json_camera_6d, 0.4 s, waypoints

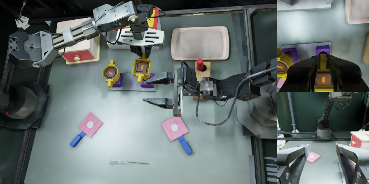R 24 -3 698, -98 0 20, 7 -94 34, 45. L 21 -130 819, 20 33 92, 97 10 -24, 12. Camera 854, -18 -34 -92
{"right": {"position": [0.024, -0.003, 0.698], "rotation": [-0.186, -0.348, -0.919, 0.069, -0.938, 0.341], "gripper": 0.045}, "left": {"position": [0.021, -0.130, 0.819], "rotation": [0.171, -0.937, 0.304, 0.965, 0.098, -0.242], "gripper": 0.012}}

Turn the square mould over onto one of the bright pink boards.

{"right": {"position": [0.024, -0.003, 0.695], "rotation": [-0.176, -0.350, -0.920, 0.068, -0.937, 0.344], "gripper": 0.046}, "left": {"position": [-0.010, -0.119, 0.754], "rotation": [0.376, -0.926, 0.041, 0.771, 0.287, -0.569], "gripper": 0.000}}
